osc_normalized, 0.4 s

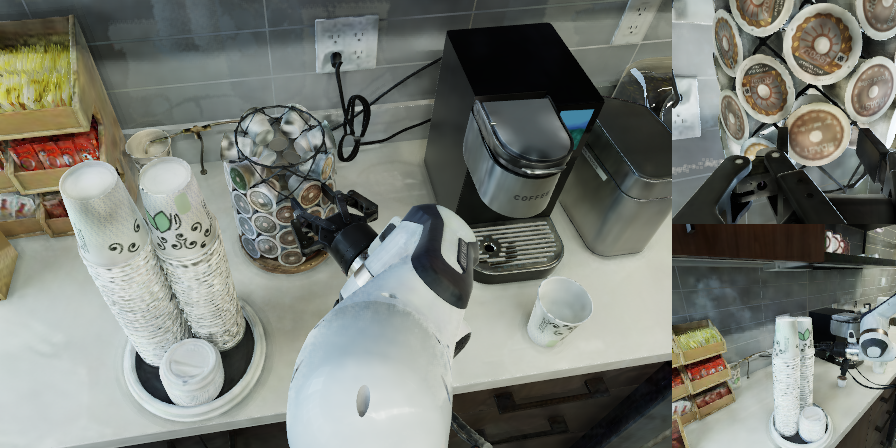R 723 10 212, 85 51 -9, -52 86 -1, 54. Camera 141 -7 865, 63 -3 -78, -4 -100 0

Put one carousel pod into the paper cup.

[0.000, -0.001, 0.002, 0.000, 0.000, 0.000, -0.22]
